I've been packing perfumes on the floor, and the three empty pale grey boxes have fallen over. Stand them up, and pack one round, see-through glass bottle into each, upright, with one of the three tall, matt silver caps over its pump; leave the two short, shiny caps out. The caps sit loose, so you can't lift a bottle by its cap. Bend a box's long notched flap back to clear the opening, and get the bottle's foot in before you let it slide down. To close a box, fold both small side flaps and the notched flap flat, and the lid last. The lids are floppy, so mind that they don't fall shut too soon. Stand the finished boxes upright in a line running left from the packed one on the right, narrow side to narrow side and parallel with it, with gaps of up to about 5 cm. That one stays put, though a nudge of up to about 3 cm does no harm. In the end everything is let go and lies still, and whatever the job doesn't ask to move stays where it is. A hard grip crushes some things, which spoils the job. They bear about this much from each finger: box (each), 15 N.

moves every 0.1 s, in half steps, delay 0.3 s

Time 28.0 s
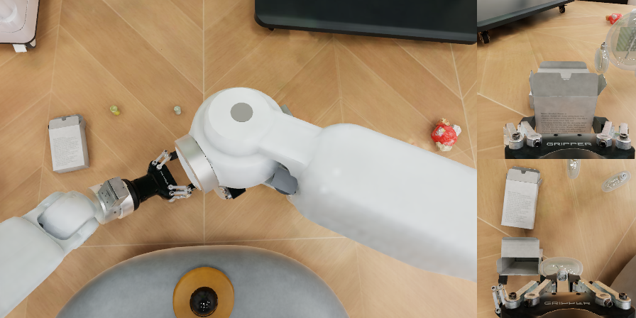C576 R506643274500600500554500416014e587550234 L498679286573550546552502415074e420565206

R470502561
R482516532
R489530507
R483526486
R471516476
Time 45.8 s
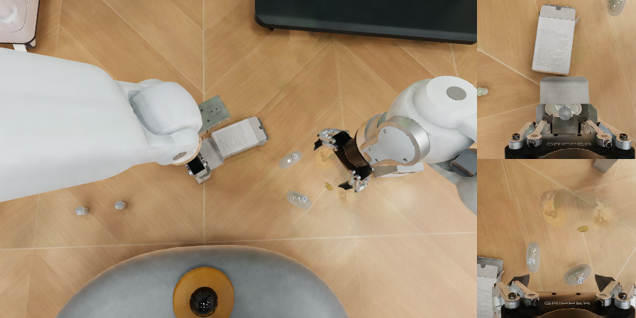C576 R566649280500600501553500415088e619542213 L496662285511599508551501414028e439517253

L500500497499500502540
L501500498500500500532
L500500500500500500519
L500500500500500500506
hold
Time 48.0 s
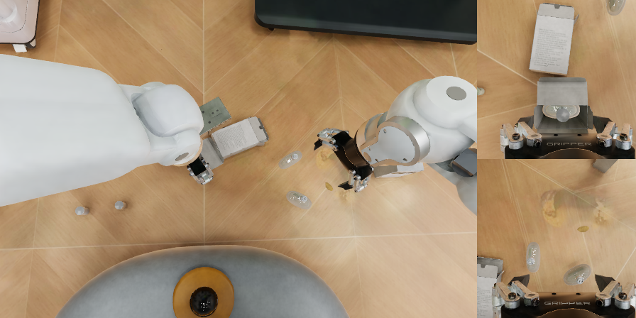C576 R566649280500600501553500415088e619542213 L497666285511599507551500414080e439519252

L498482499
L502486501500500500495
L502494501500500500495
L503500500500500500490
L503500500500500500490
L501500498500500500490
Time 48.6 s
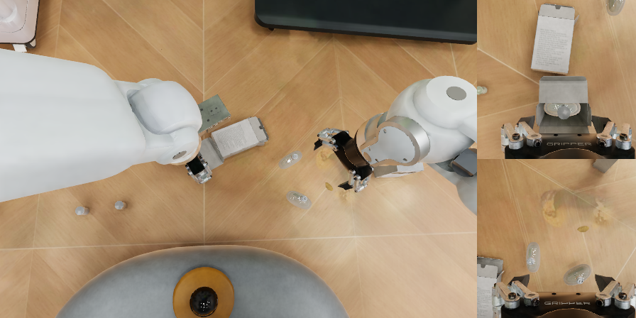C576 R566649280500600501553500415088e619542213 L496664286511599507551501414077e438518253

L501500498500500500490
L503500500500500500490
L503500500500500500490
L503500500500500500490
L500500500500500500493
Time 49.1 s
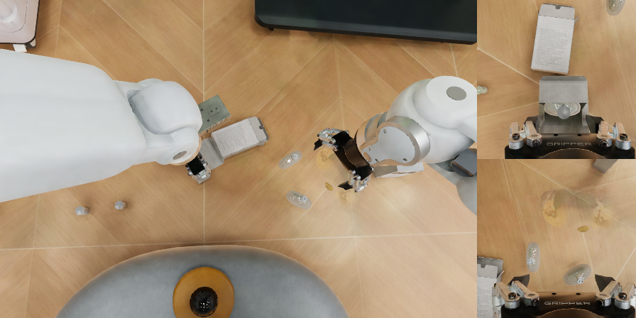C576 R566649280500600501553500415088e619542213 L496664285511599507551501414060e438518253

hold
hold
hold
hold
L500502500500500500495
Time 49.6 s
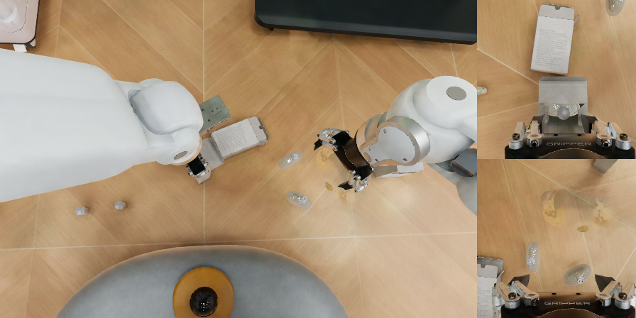C576 R566649280500600501553500415088e619542213 L497664285511599507551501414051e438518253

L500506500500500500495
L500508500500500500492
L500508497500500500494
L498504499
hold
L491470498
L485438493
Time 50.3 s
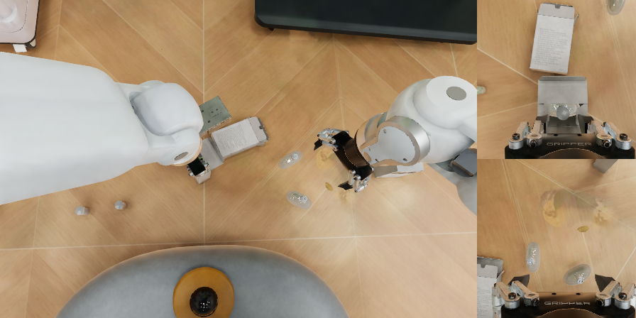C576 R566649280500600501553500415088e619542213 L497665285511599507551500414042e438518253

L464450484
L449480468
L456502466
L472524480
L486540491
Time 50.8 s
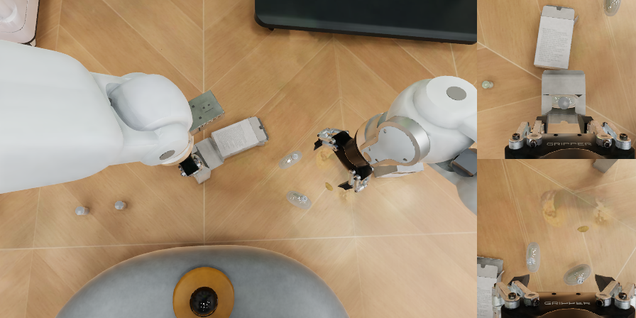C576 R566649280500600501553500415088e619542213 L491657282511599508551501414041e432513253

L502532501
L526510516
L543496530
L540498527
L530506520
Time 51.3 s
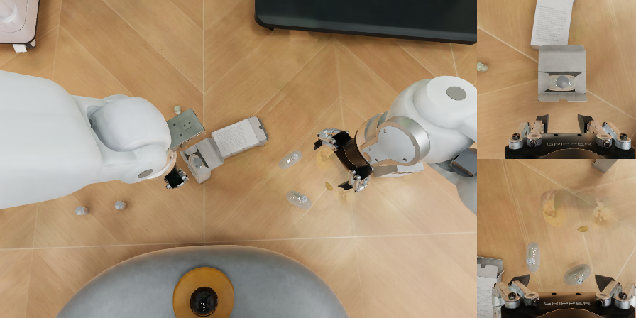C576 R566649280500600501553500415088e619542213 L489663280511599507551501414041e431515252

L524510515
L515512513
L511512509
L506506505
hold
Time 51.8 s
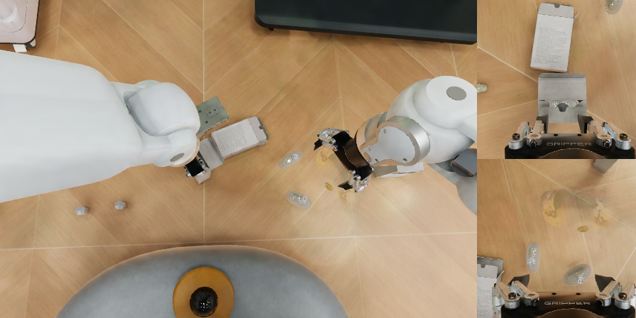C576 R566649280500600501553500415088e619542213 L496664285511599507551501414041e437517253

L493472496
L485446493
L488456498
L498482499
L501498496
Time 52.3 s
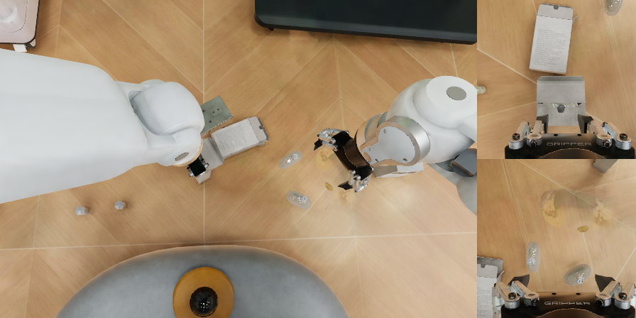C576 R566649280500600501553500415088e619542213 L496660285511599507551501414041e438517253

hold
hold
hold
L508500506513500506540
L520500511527500512540
L540500499527502512538
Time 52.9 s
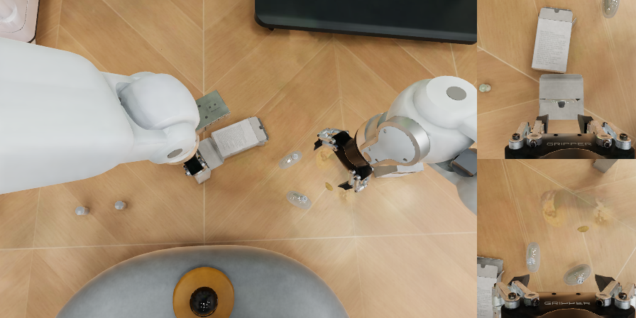C576 R566649280500600501553500415088e619542213 L496658284511599507551501414041e436514254

L545502493525504513519
L538502501527502514508
L537504499527502514500
L537504499527502514500
L536504501527502514500
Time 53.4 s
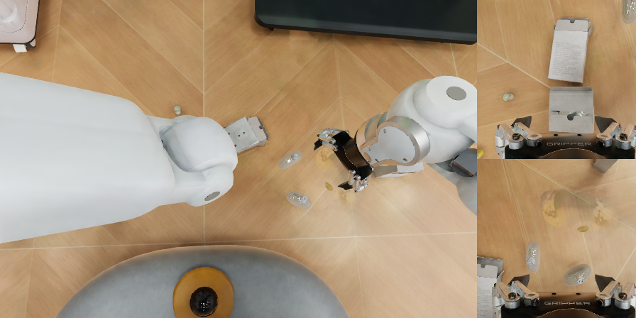C576 R566649280500600501553500415088e619542213 L500657289498594533549530418089e442519253

L523532503515500507500e524570471
L512562505
L487562523
L478550533
L483506527
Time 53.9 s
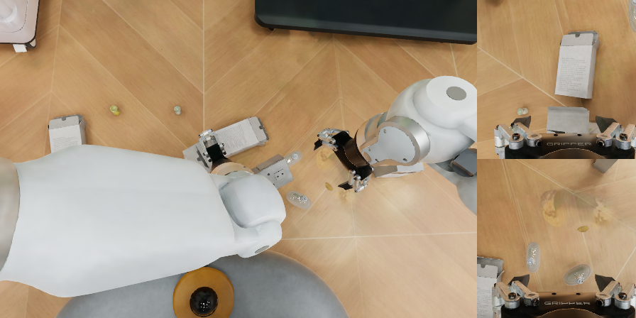C576 R566649280500600501553500415088e619542213 L507663291490587549545548424089e450530249

L492474509
L497458497
L491458492
L479466485
L474474481
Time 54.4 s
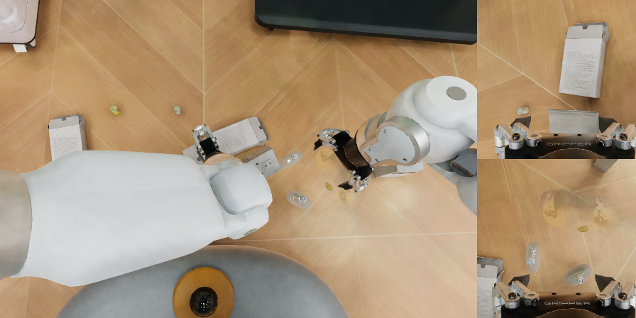C576 R566649280500600501553500415088e619542213 L504664294490587549546548425089e447534246

L468478476
L466478475
R470506501 L475476480500498497500e473468511
R439510504 L486474483498494493500e480466512
R418512505 L490470490498494493500
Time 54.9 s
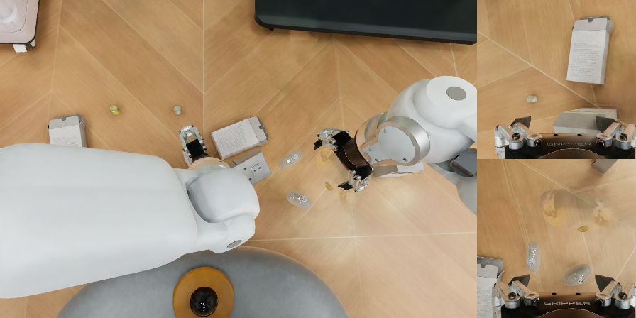C576 R566649280500600501553500415088e618543213 L496657290489587549546548425089e439528249

R444508505e467524515 L489480494
R448510506e466522513 L489498488499492492500
R438512506 L482510480499486486500
R421514505 L473516473496482486500e464500491
R445508504 L484512479495488491500e481496498
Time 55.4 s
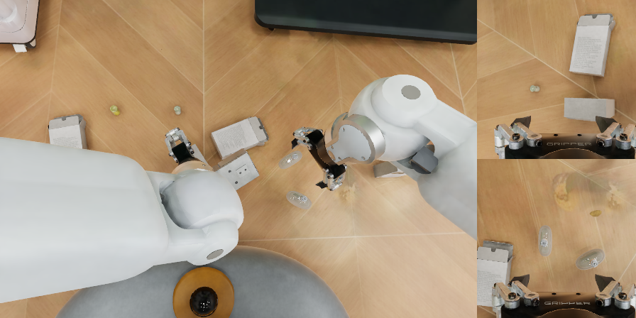C576 R553652282501600501552500415088e611548217 L493652287492588547552544427089e432524250

R449508505 L486510483496490492500
R441510506 L478510482497486487500
R420512506 L473516473494484485500
R445508504 L484512479495490491500
R449508505 L487510481495488491500
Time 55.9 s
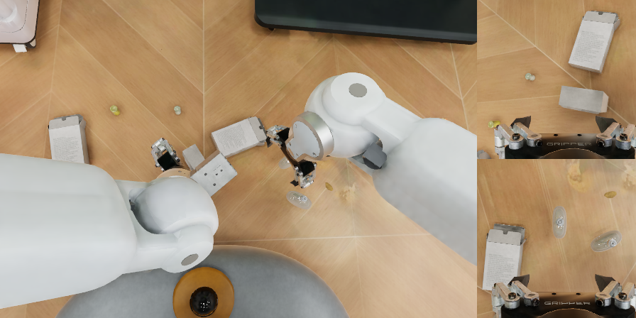C576 R538654283500600501552500415088e601552222 L488655283495590544566536434089e425524247

R442512507e456502528 L487512479496484486500
R420512506e442504533 L473516473495482488500
R447508508 L484512479495488491500
R450508508 L487510481495488491500
R441512509 L482512480495486488500
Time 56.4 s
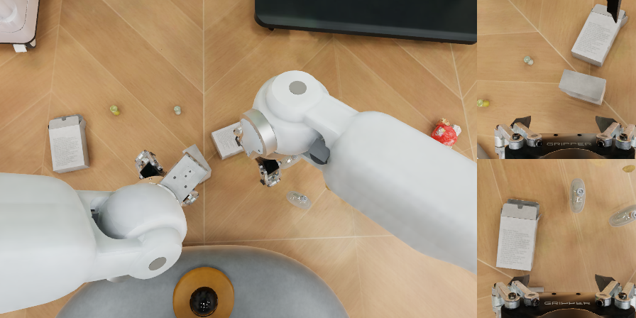C576 R522657283500600500552500415088e590555227 L482658277499592539577526442089e416526243

R421512508 L475516474493482486500
R444508505 L482510480496488492500e469512477
R451508506 L487508481496490492500e472512477
R450510508e455494520 L488510480495488491500
R441508506e451492522 L481512482495486491500
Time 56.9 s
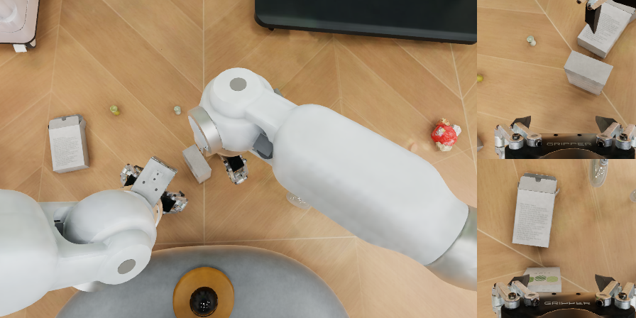C576 R507659284500600500553500415088e577557231 L477661273503593536585516450089e409527239

R457506508 L487510484496488492500
R466504506501502498500 L489508485497490495500
R481502505 L489508485495492493500
R492500504 L490508487495490493500
L486508489497490495500
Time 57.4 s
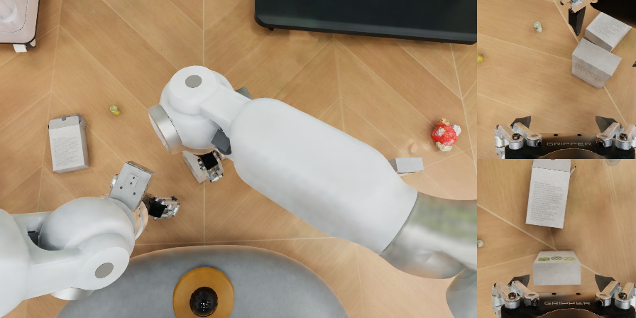C576 R497662286500600500552500415088e568556234 L474663269506594533591509459089e403528234

L490506490497492495500
L489506488497492495500
L492506491497492495500
Re504492508 L492508488497492495500
Re505492507 L495504493
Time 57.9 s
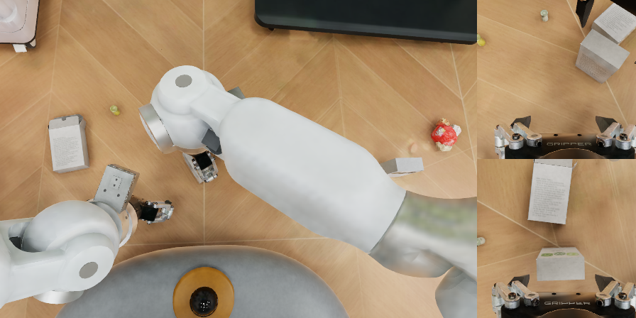C576 R496662286500600500552500414088e565556235 L471664267509595530594502466089e400529231

L497502497
hold
hold
hold
hold
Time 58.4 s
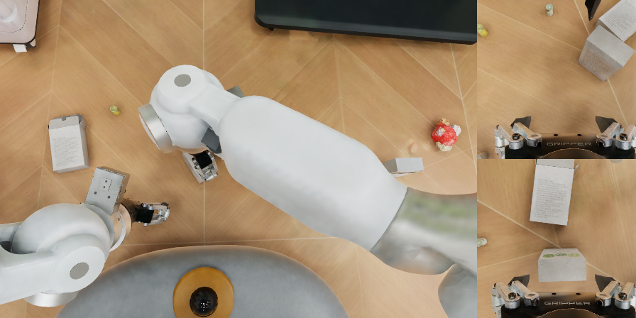C576 R496661286501600501552501415088e566555235 L470665265510595529595500469089e398529230

hold
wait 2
R499524502502498501500
R500550500500496503500
R502564491
R500566490497496497500
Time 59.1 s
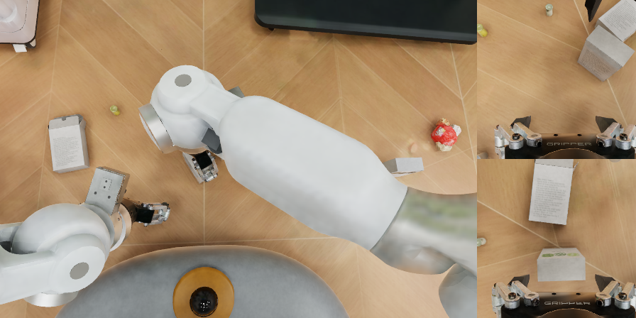C576 R496662287500600502552502415088e564556235 L470665265510595529595500469089e398529230

R499540492498496499495
R496516492498498499495
R498502496500500500492
R497500497500500500492
R495500496499500502492
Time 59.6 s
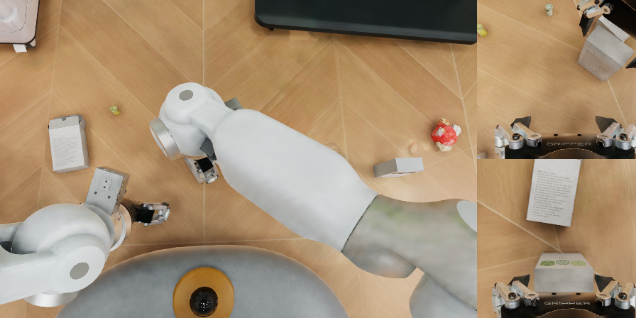C576 R496674287500600501554501416084e560558234 L470665265510595529595500469089e398529230

R498502496499500502492
R498502496500500500492
R498500499500500500494
R498500499500500500495
R498500499500500500495
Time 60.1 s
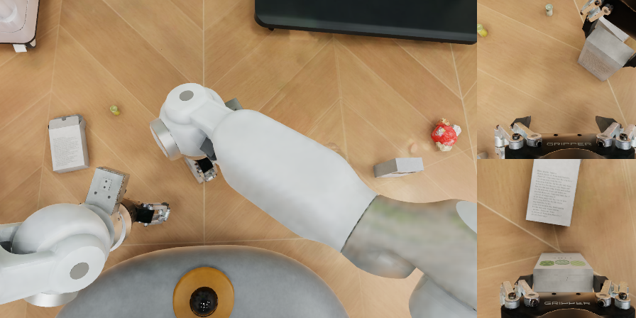C576 R496674286500600501554501416074e560557234 L470665265510595529595500469089e398529230

R498500499500500500506
R501470498500496500500
R506440499500494500500
R506422508502492501500
R504446511502494501500
R508448509502490501500
R517436504500486500500
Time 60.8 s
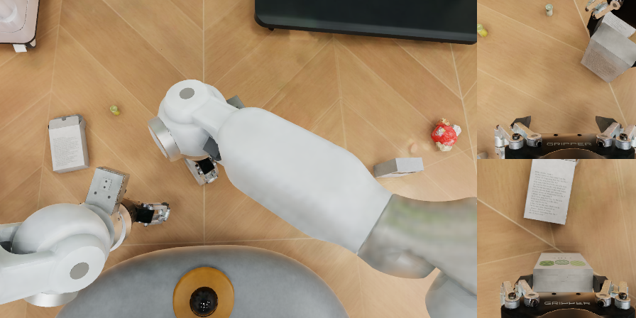C576 R497665285500600500557500418074e565556235 L470665265510595529595500469089e398529230

R521424509503484500500
R534432510503482500500 L508504499495490493500
R547442505502480501500 L517508498490478487500
R548458508503486500500 L513506503492480488500
R556476507503488500500 L510506503492482491500
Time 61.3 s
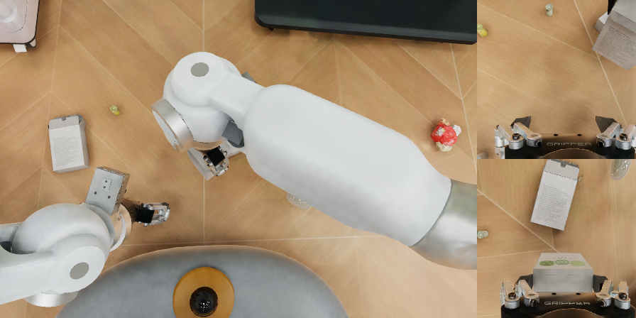C576 R501651285499600500567500425074e576551237 L471665265511595528596497472089e398530229

R563486502500484500500 L513506503490480490500
R579492505501486498500 L516506503492480488500
R577492507501488498500 L516506503490480490500
R574494504500486500500 L513508500489480491500
R576496505500486500500 L515506504490480490500
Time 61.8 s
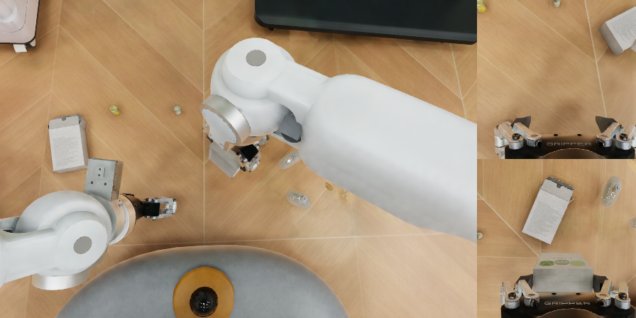C576 R516646285499600500576501435074e590546236 L475667265517596522598485491089e398532227

R552496506503492500500 L513504503494488492500e500516487
R550496505503492500500 L512504502494488495500e500518487
R559496504502486501500 L513506500491482492500
R581498505501486498500 L516508500488478490500
R556496507501494498500 L512504502492486494500
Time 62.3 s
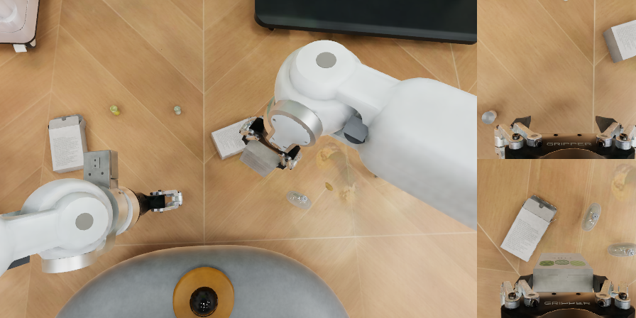C576 R530645285499600500583501444074e602542232 L478669265521596517597478507089e398536225

R550494505501492498500 L512504502494488495500
R559494504500486500500 L516506500491484492500
R581496505501488498500 L517508501488480493500
R556496507501494498500 L512504502491488495500
R553496505501492498500 L514504501492488494500
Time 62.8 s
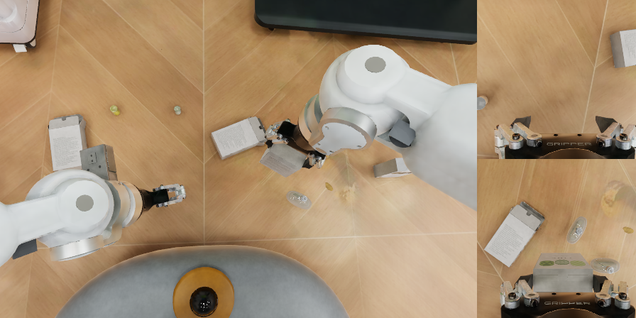C576 R546646285499600500589501453074e610538229 L481670265525596512593472525089e399539223

R560496506502486501500 L516506500489482494500
R584496505501486498500 L518508500488480493500
R557496506501494498500 L512504502492488494500
R552496506501494498500 L509504502491488495500
R560496506501488498500 L514506499488484495500
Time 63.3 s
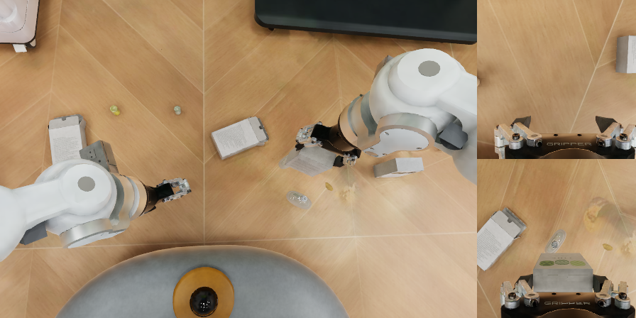C576 R561646285499600500593501463074e618533224 L485672264529595507586470542089e401542222

R584496505501488498500 L520506501487482494500e512530479
R557496506501492498500 L513504500491488495500e506528477
R557496506501492498500 L512504502491486495500
R560496506500488500500 L514506501488482495500
R586496506500488497500 L520506501487480494500
